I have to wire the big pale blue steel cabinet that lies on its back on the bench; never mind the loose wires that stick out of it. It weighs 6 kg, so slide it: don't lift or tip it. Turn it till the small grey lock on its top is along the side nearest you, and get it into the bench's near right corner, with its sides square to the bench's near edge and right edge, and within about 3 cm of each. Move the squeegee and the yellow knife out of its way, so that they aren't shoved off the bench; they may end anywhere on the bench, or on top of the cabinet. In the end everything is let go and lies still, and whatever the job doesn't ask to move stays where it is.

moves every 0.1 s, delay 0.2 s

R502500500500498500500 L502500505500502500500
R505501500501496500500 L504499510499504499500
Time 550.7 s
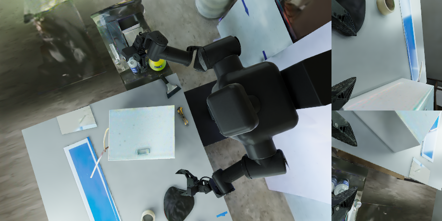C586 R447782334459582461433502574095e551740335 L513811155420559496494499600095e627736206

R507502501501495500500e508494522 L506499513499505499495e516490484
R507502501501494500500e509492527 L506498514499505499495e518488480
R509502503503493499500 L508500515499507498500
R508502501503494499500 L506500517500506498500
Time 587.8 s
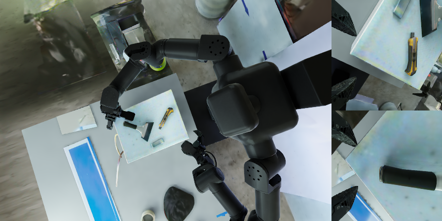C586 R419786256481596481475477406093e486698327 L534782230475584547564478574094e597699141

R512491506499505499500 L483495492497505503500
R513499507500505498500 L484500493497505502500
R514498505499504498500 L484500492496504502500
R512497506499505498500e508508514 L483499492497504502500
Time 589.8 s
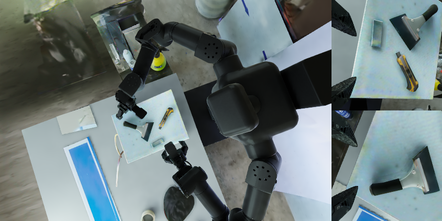C586 R442781269485598484440478423093e497702351 L509781217480591537586498552094e577699144

R511499506499505499500 L488502493497504501500
R514499506499505499500 L485501493497504501500
R515499506499505498500 L486501493497504501500
R514499507500506498500e509505507 L486501493497505502500
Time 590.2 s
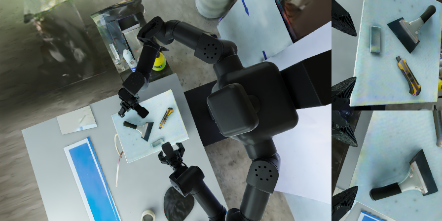C586 R447781271486598484435479427093e499703354 L504781215480591535588501547094e574698144

R514499506500505498500e509506506 L486501493497505501500
R512500503499503498500 L490501494497503500500
R511500504499504498500 L489500495497503501500
R511499506499505498500 L488501494497504501500
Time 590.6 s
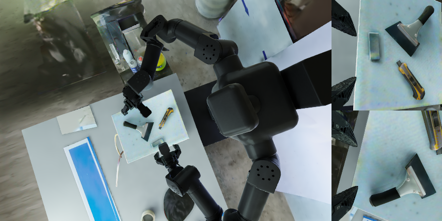C586 R452781273487598485429480432093e502704357 L499782212481593533591504541094e570696145

R514499506499505498500 L486501493497504502500
R514499507499506499500 L486501492497504502500
R514499506499505498500 L486502493497504501500
R514500506500505498500 L485501493496504501500
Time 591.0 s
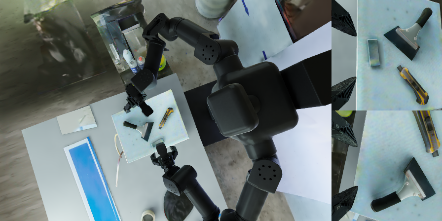C586 R456781276488598484424481438093e503704359 L494782210481593531593507536094e567695145

R509499504500504499500 L490501495497503501500
R511500504499503499500 L490501495498503501500
R512500506499505498500 L488501494497504501500
R514500507499506498500 L485500493496505501500
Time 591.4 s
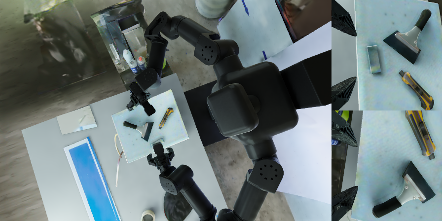C586 R461781278489598485420482443093e506704361 L490782208481594529595509531094e563693146

R514500506499505498500 L485500494497505501500e492501504
R515500506500505498500 L485501493497504501500e493502504
R514500506500505498500 L486502494497504501500
R511500504499503499500 L490501496498503501500
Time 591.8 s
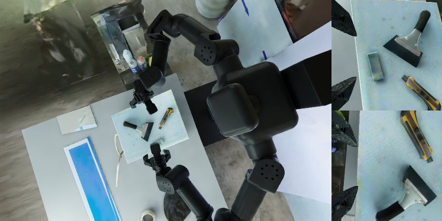C586 R467782281491598485414484451093e508704364 L483782206482595526596512523094e560693148

R510500505499504499500 L490500495497503501500
R512500506499505498500 L487501494497504501500
R514501506499505498500 L485500494497504501500
R514501506500505498500 L485501492496504501500
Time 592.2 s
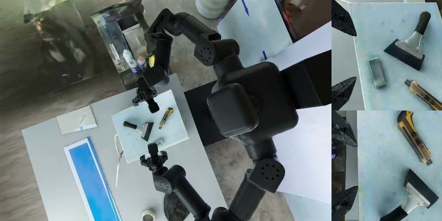C586 R471782283492598485412485455093e510704365 L479782205481595524597514518094e557692149

R515501506500505498500 L485500494496504502500
R514500506499505498500 L486500494497504502500
R510500504499504499500 L490501495498503501500
R510500505499504499500e508505503 L489501494497503500500
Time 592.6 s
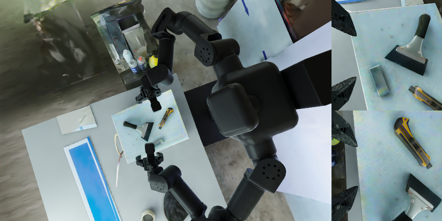C586 R476783286493599485408488463093e512705367 L474782203481596521598517512094e554691151

R512500505499505498500 L487501495497504501500
R516502506500506497500 L485500494497504502500
R515501505499505498500 L486501492496504501500
R515500504499505498500 L486500493496505501500
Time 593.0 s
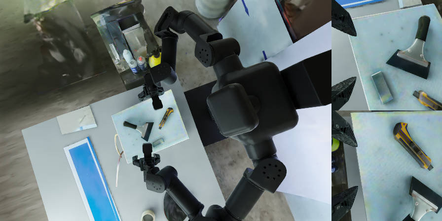C586 R480783289494599485405489470093e515706369 L469782201480596519598519506094e551690152

R515501507499505498500 L485500494497505501500
R510500504499503499500 L489500494497503501500
R511500505500504498500 L489500494497502501500
R512500505500505498500 L488501494497504501500
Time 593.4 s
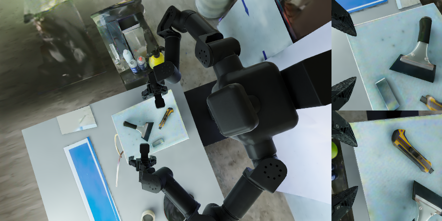C586 R485784291495599484403491476093e518706370 L463782199480597517598521499094e548689155

R514500505499505498500 L486501493497504501500
R515501505499505498500e515506504 L486501493496504501500
R515501506499506498500e516507504 L485500493496504501500
R517502505499506497500 L486500493497504501500e494503507
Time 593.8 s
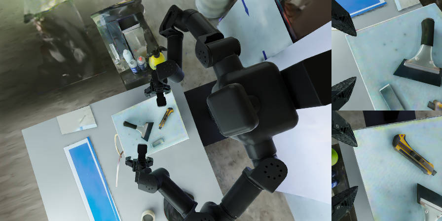C586 R489784294495599485402492483093e521707372 L458783198479597514597522493094e545689157

R512501503499504498500 L489500493497503501500e497504505
R510500503499503499500 L491501496498502501500
R510500503499504499500 L490500497498503501500
R511501503499504498500 L490500495498503501500
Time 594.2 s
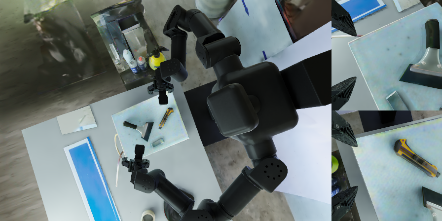C586 R494785297496599484401495491093e526709373 L453783196479597512596523486094e542689159

R510500503499503498500 L491500495497503501500
R509500503499503499500e514506501 L492501495497502501500
R508500502499503499500e514508500 L492500496498502500500
R510501501499503498500 L493500495498502500500
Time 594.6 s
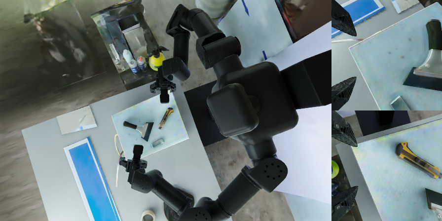C586 R497785298497599484400496495093e530710374 L450783195478597510595524482094e540689161

R507500501 L493500495
R506500501500502499500 L494500496498502501500
R505499501 L495500496
R505499500499502499500e512506499 L495500497498502500500
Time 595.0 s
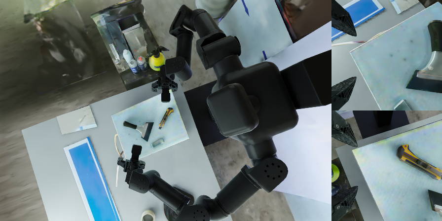C586 R500786299498599484400498498093e533711374 L448783194478597510595524480094e539689163

R504499500e514507499 L495500497
R507502501 L495500497
R505501502500502499500 L496500496498501501500
R504500502 L496500496
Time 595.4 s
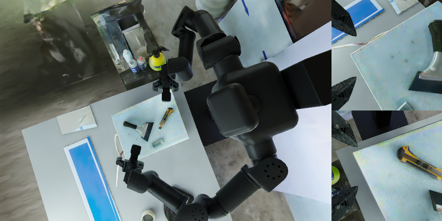C586 R502786300499599483400499500093e537713374 L446783193477597509594524477094e538689164

R504499500499502499500e512505499 L495500497499502501500
R505499501e515507498 L494500497
R507502502499503499500 L494500496498501500500
R506502502500503499500 L495500496
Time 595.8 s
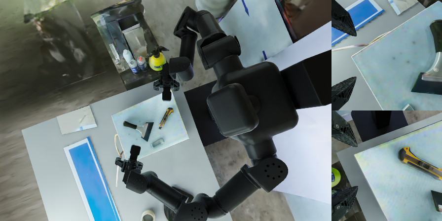C586 R503785301499599483400499502093e539714374 L444783193477597509594525476094e537689165

R503500500 L497500497
R501498498 L499500497
R500498498e504502499
R500498499e505502499
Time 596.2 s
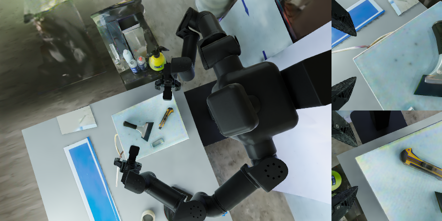C586 R504786301499599483400500505093e542715374 L443783192477597508594524475094e536689166

hold
hold
hold
hold
